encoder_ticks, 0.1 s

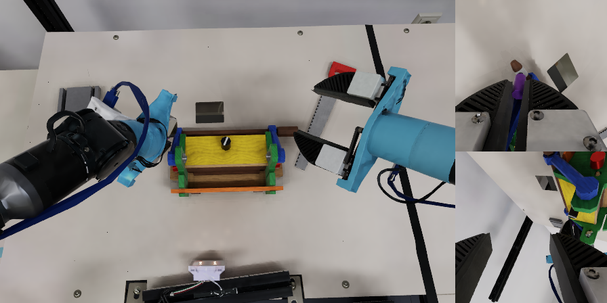R joints -11 69 -42 64 50 59, 314 -166 197, 58 60 -55, -81 41 -41, 60. L joints -37 96 -60 12 34 -102, 336 72 71, 42 -15 -90, 75 -50 43, 11. Camera 105 -31 619, 34 -1 -94, -3 -100 0
1921,2830,1565,2776,2619,2721,60,1625,3141,1365,2183,2439,887,11

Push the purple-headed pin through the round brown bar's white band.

1921,2830,1565,2776,2619,2721,60,1630,3151,1367,2187,2432,891,0
